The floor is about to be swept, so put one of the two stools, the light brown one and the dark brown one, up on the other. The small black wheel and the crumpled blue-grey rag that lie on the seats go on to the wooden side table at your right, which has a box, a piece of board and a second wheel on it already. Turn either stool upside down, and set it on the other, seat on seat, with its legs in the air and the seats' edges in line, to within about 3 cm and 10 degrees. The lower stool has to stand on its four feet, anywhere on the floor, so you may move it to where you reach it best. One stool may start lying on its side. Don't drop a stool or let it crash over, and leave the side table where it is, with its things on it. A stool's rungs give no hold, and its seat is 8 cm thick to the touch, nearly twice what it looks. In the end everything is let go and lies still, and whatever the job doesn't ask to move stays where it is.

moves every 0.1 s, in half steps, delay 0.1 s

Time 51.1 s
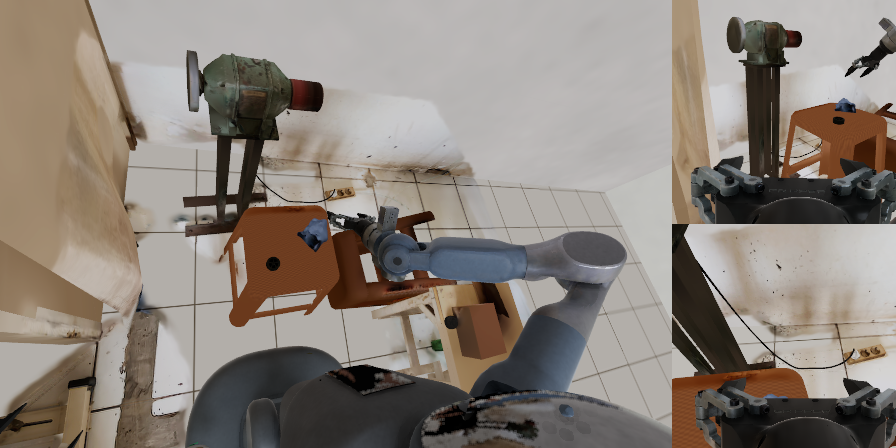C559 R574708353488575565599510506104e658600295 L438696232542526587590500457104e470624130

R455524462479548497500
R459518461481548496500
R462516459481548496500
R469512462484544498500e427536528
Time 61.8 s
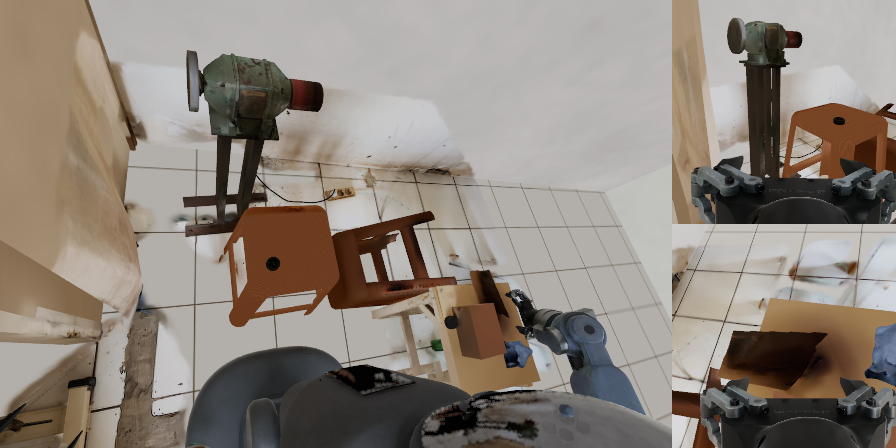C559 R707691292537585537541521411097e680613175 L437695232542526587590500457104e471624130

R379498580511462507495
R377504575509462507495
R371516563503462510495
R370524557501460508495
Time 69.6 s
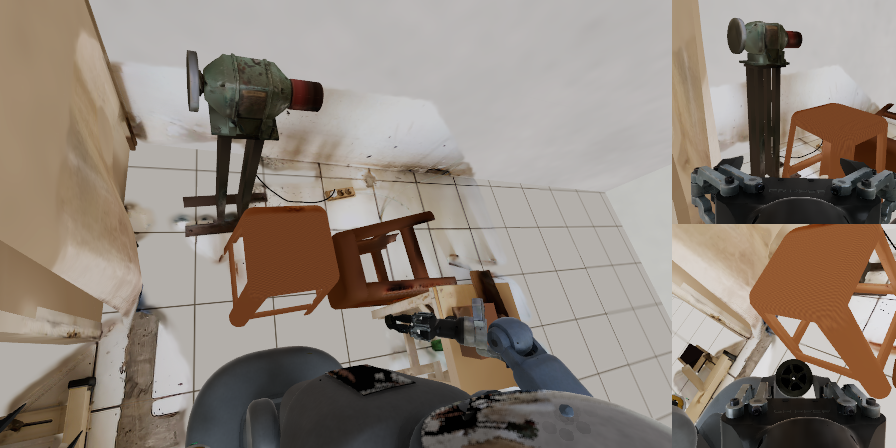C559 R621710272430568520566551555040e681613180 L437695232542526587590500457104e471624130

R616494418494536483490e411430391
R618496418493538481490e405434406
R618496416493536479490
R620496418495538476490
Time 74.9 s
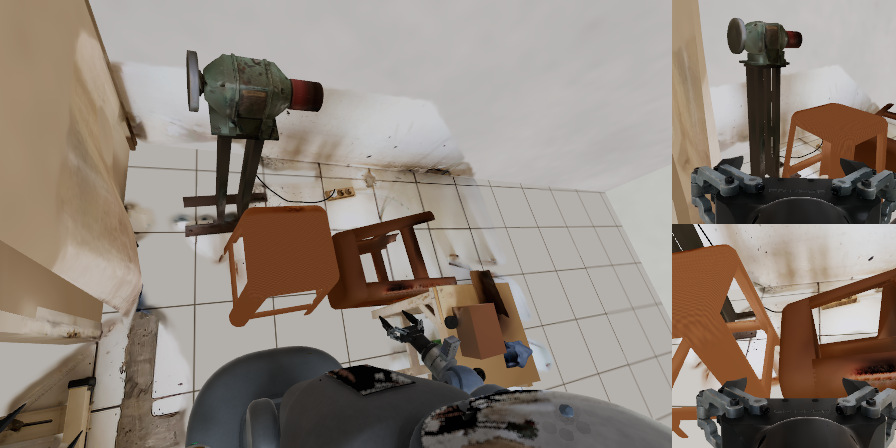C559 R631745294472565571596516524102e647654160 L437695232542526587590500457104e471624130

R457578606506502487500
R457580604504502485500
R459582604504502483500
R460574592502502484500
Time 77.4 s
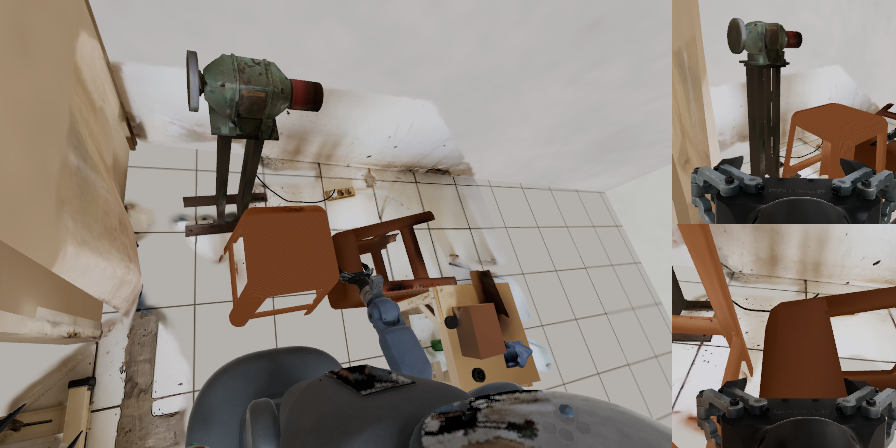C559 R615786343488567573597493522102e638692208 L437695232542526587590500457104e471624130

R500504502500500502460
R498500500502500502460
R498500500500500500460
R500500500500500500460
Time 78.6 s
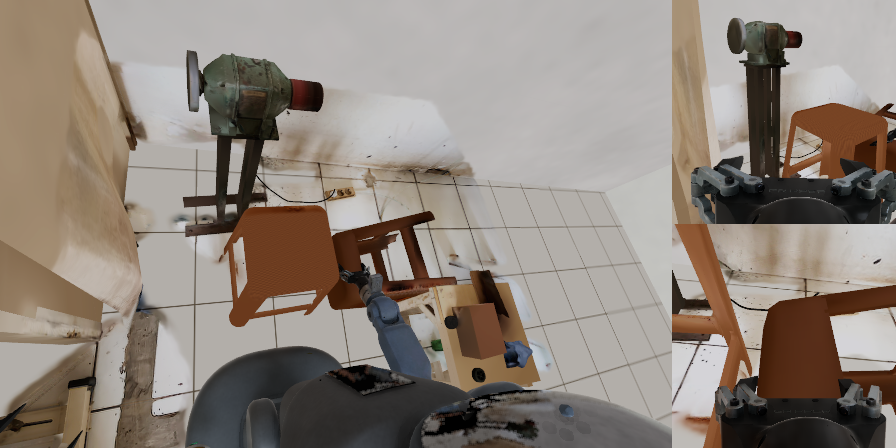C559 R615786342488568572597494522080e639692208 L437695232542526587590500457104e471624130

R502442514507492493490
R503434526512484484490
R504430534515478476490
R509428535518476469490
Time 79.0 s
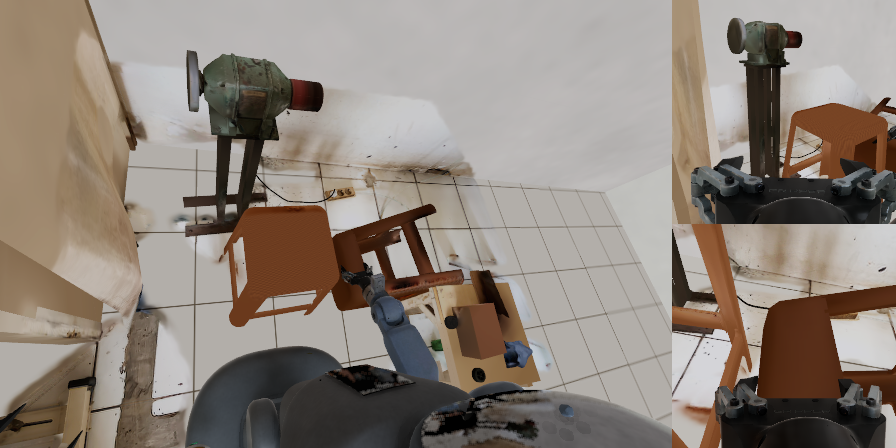C559 R616778342488568572593483532080e645689207 L437695232542526587590500457104e471624130

R512426533520474465490
R516420530523476463490
R518412528527478462490
R513406522529482462490
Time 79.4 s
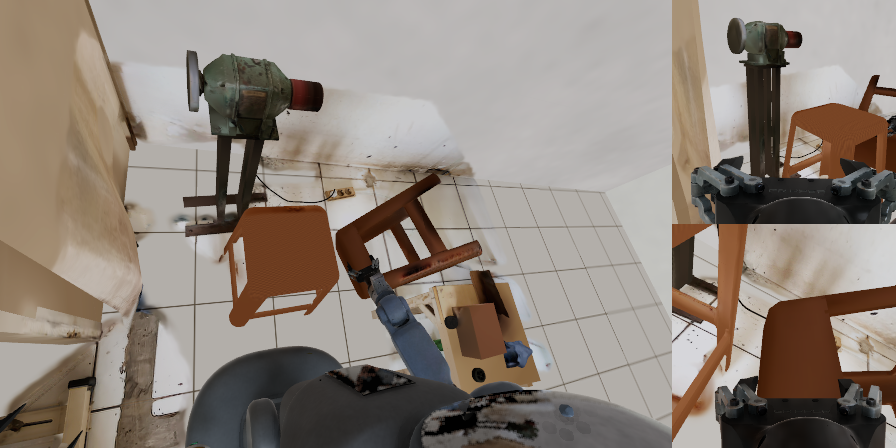C559 R621768345492562578579456543080e654684208 L437695232542526587590500457104e471624130

R511400519532484464490
R510394517534484465490
R512390515536484463490
R508384515538484465490
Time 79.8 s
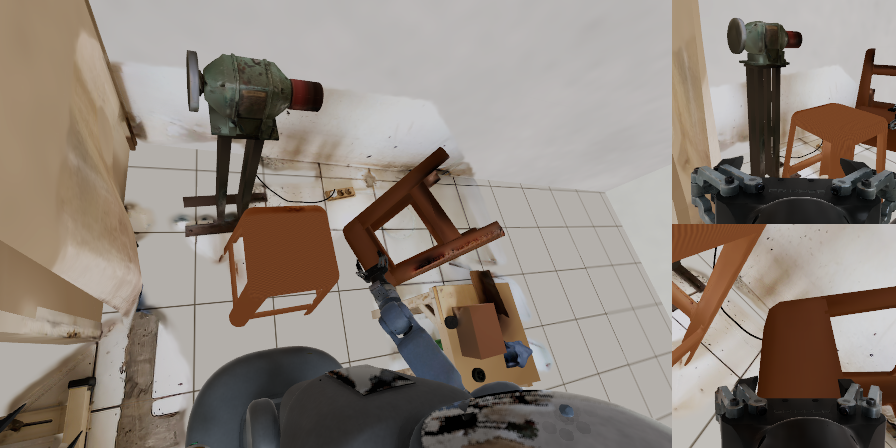C559 R624753346498548588558429541080e662678205 L437695232542526587590500457104e471624130

R504382514538484467490
R497380510538484467490
R493378507538482467490
R478382503537480471490
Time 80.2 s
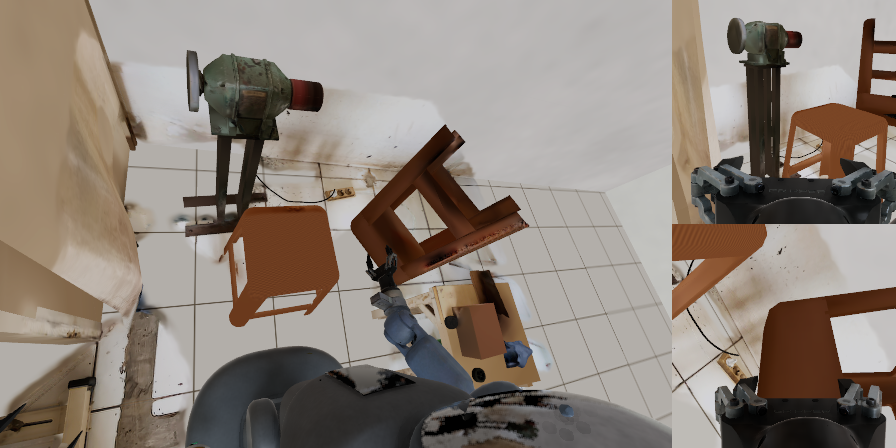C559 R625734346496529596534411529080e668671204 L437695232542526587590500457104e471624130

R467390498535478475490
R446402489534472479490
R433412483532470482490
R414420471528466486490
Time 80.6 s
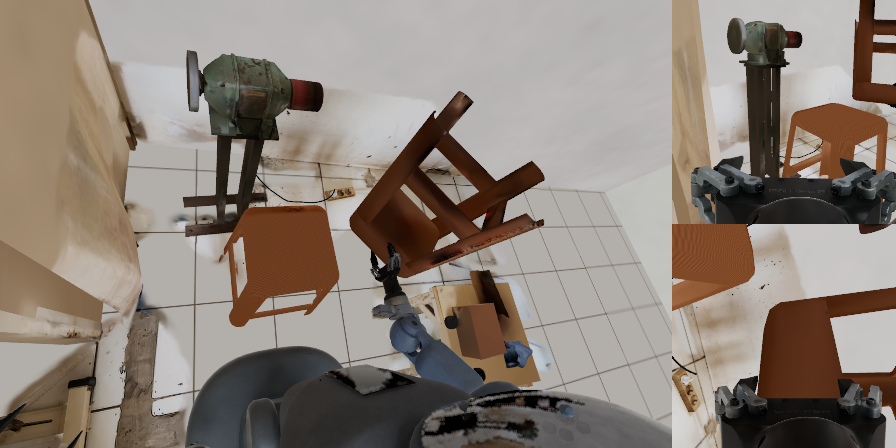C559 R616720342481513597515402516080e675664204 L437695232542526587590500457104e471624130

R398426463529462488490
R387430454527458492490
R385434451526456495490
R385440451522456497490
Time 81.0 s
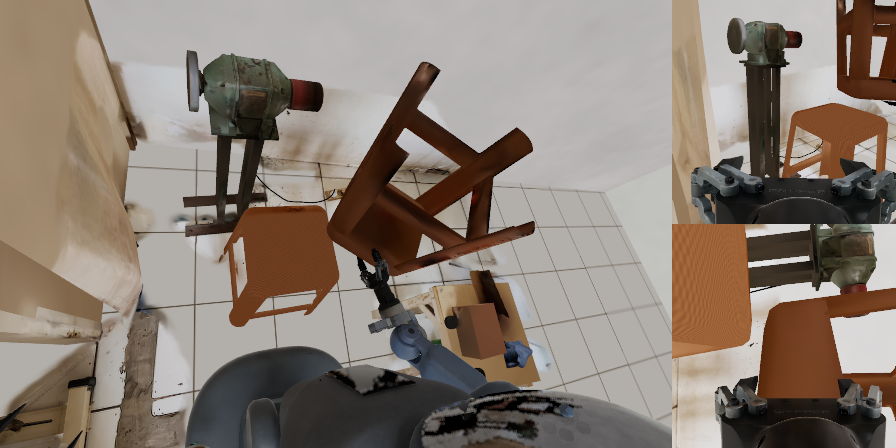C559 R594713332454503589504400506080e678661207 L437695232542526587590500457104e471624130

R382444449520458501490e501506520
R384456449514458502490e494514519
R386466448510458503490
R400480457508464501490
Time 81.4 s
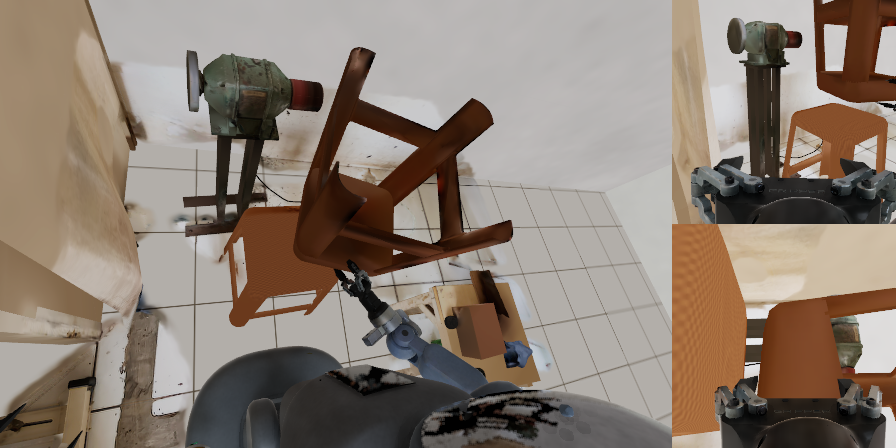C559 R570710319428499570502400501080e679662212 L437695232542526587590500457104e471624130

R410486461506468499490
R430490471504474499490
R441490478504480499490
R458484487504486501490
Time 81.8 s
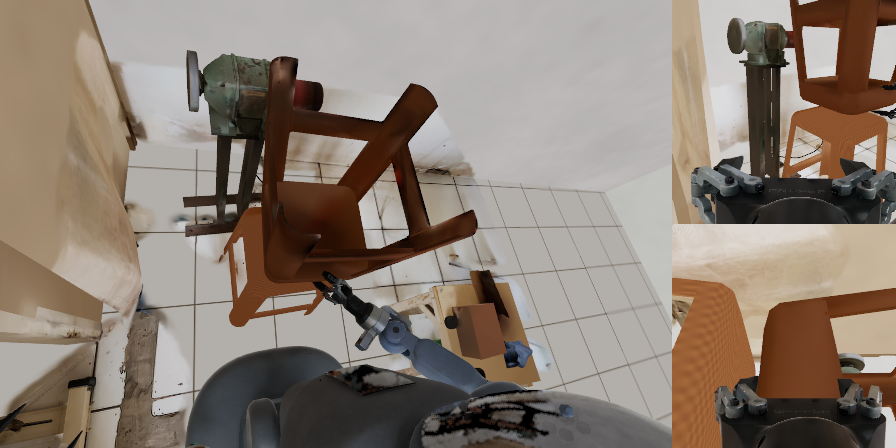C559 R555714310416503554498400502080e677665217 L437695232542526587590500457104e471624130

R469480492504490503490
R482474502505496505490
R489470509505500505490
R493470511507500505490
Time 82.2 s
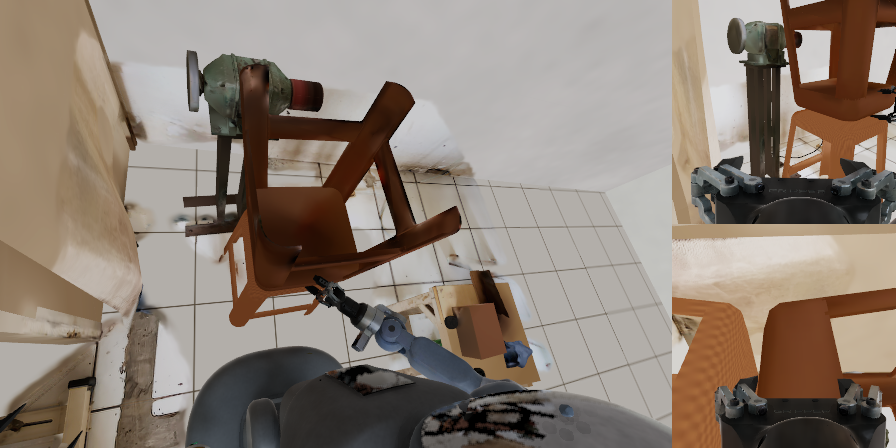C559 R551716308413505550497400503080e676666218 L437695232542526587590500457104e471624130

R493468511507500505490
R493466511507500507490
R493466509507500507490
R495472507505500505490
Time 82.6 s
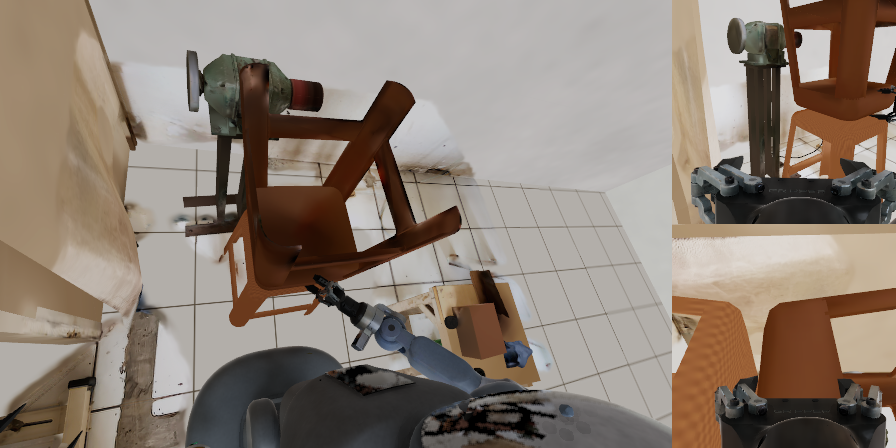C559 R551714309413502550498400502080e676666219 L437695232542526587590500457104e471624130

R499484504
R499490504
R500494502
R500496502
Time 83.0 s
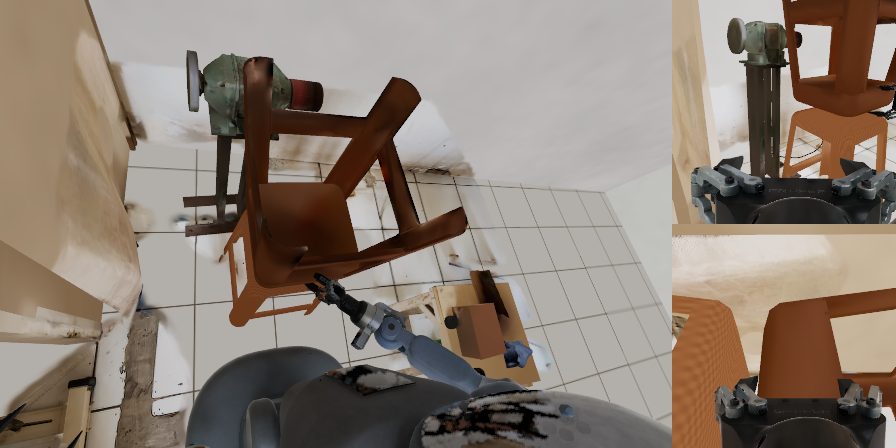C559 R551712309413501550499400501080e676667219 L437695232542526587590500457104e471624130

hold
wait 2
R497508504502498500490
R495518509504498499490
R497532506
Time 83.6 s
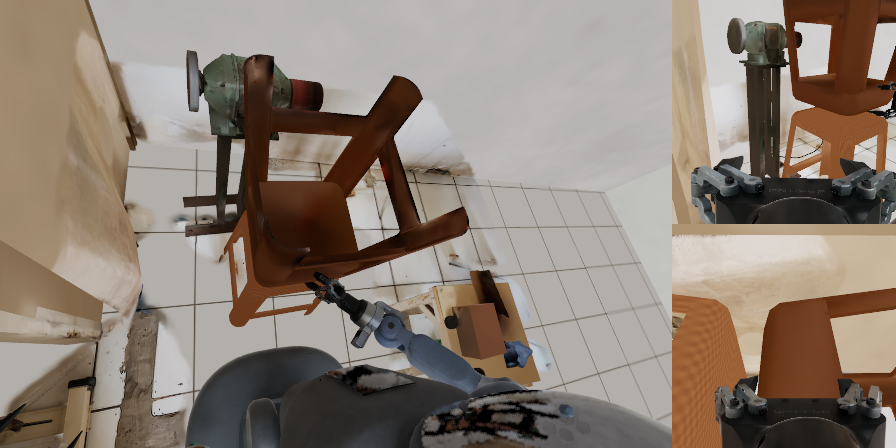C559 R550712311413499549500400498080e675668219 L437695232542526587590500457104e471624130

R500542500
R497538496491498489490
R496532497486498482490
R497514496490500487490
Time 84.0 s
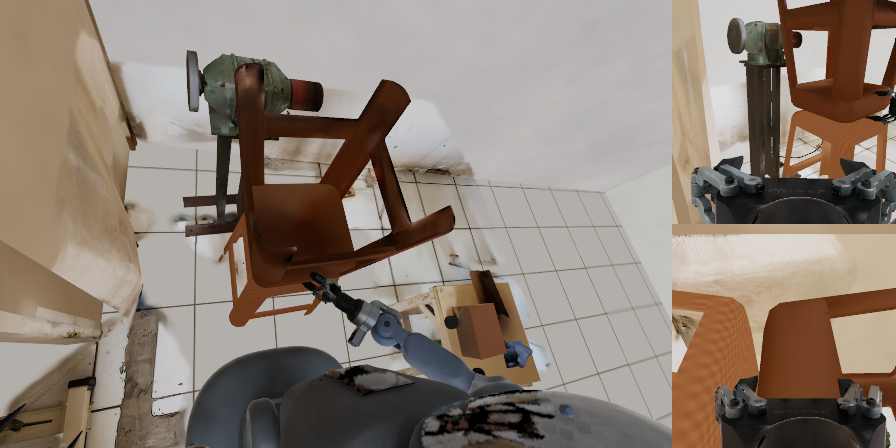C559 R550719311413508549493400504080e674669220 L437695232542526587590500457104e471624130

hold
R501508496
R502508498
R502508498
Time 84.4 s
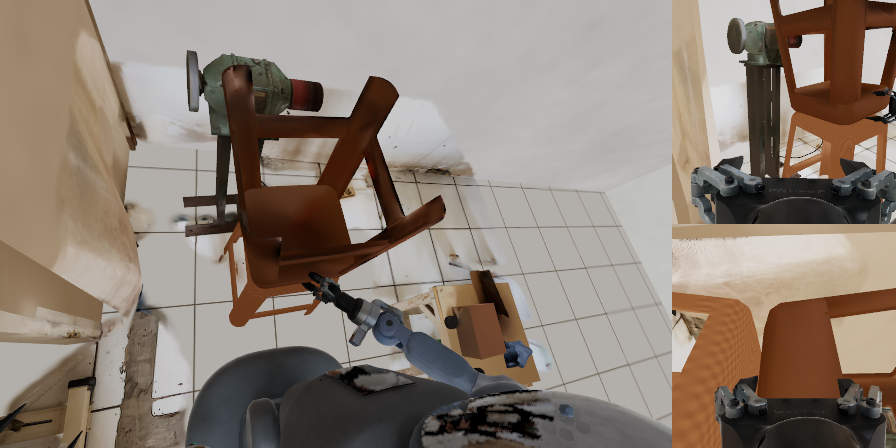C559 R549718311413509549492400505080e675667221 L437695232542526587590500457104e471624130

R502508498
R502508498
R502508498
R497502496494500489524
R493496495487500478524
R493506491484498474521
R488512485487498478507
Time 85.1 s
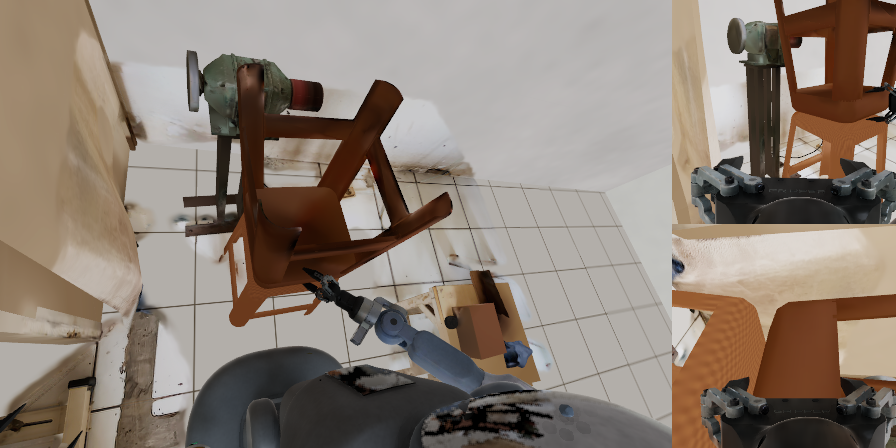C559 R548718311416523548480403511103e677665222 L437695232542526587590500457104e471624130

R490518483487496478500
R492516483487494479500
R495510476490492487500
R498508470495492493500
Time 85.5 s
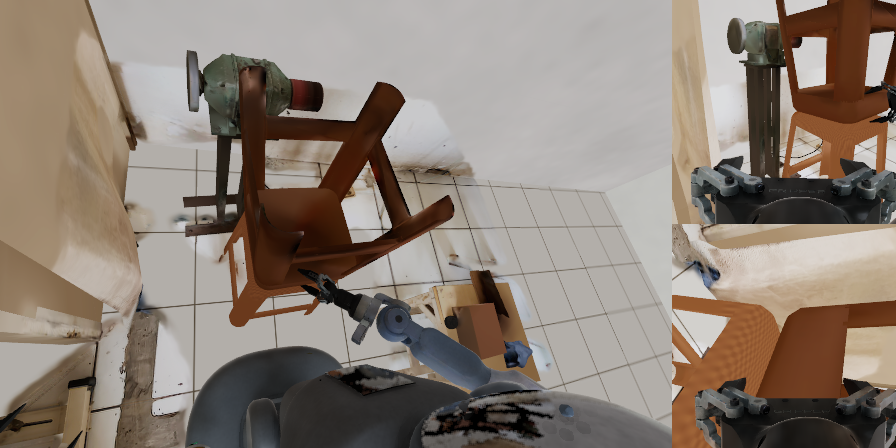C559 R547720309418537544467407517104e679663224 L437695232542526587590500457104e471624130

R503510461497490494500
R506512457498488498500
R509506446496486497500
R512504438495486493500
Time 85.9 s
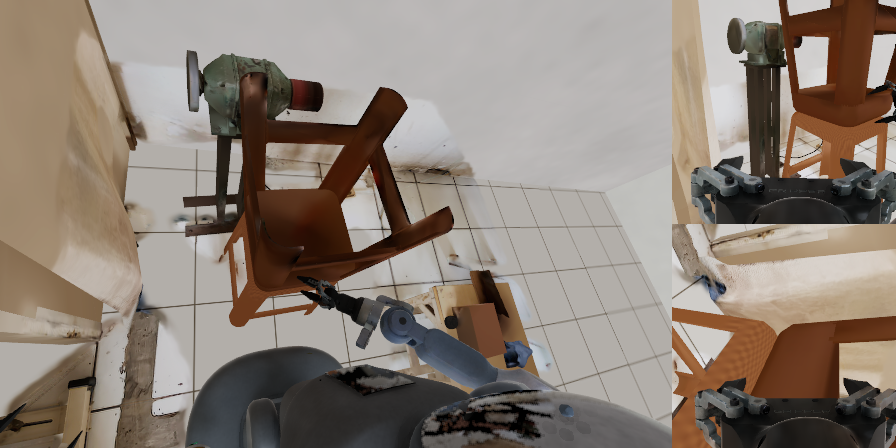C559 R547718302415538538465407514104e682658224 L437695232542526587590500457104e471624130

R515492429495490493500
R517478427495492495500
R514478438495492495500
R512488452495494495500
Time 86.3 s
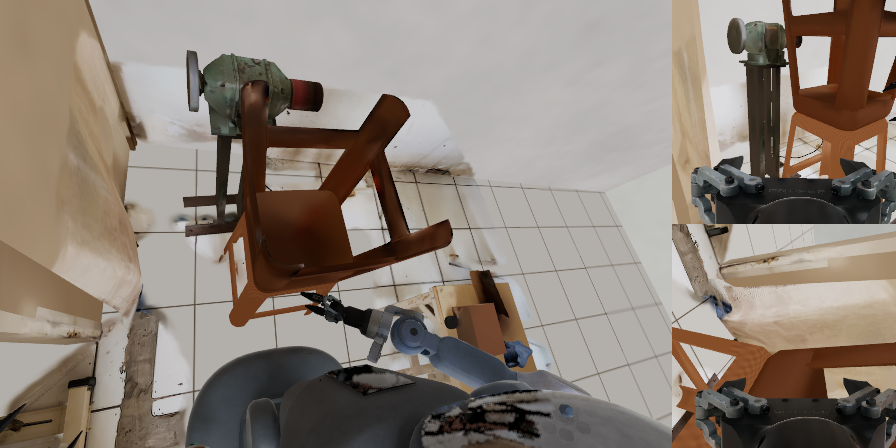C559 R549712289414540532462408513104e687648224 L437695232542526587590500457104e471624130

R511504472496498497500
R508514487
R509520495
R509520495
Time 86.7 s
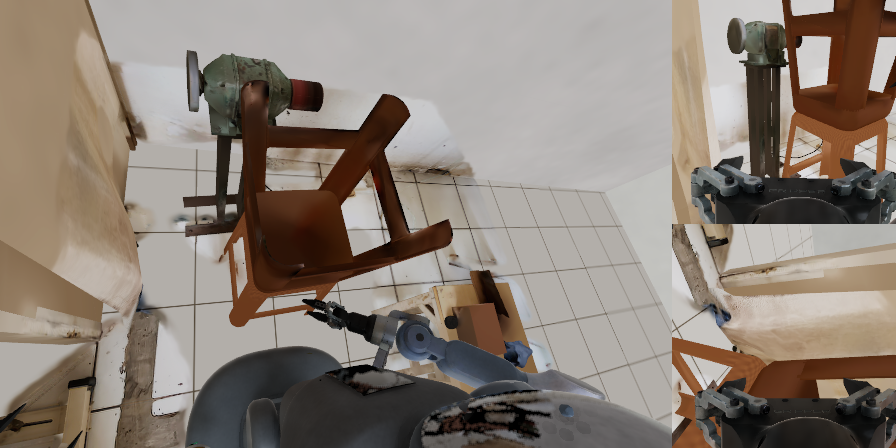C559 R549710287414540531462409513104e689644225 L437695232542526587590500457104e471624130

R509520495
R509520495
R507518495
R503512496
R501506496
hold
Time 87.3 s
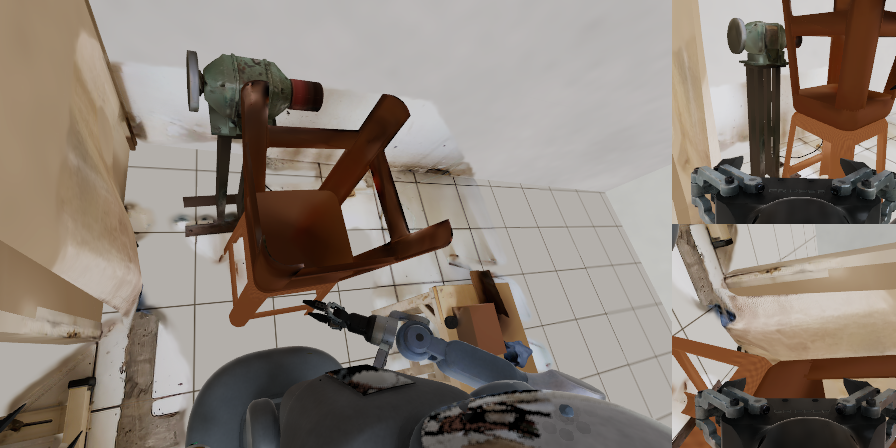C559 R550712286414542531461409514104e689644225 L437695232542526587590500457104e471624130

hold
hold
hold
hold
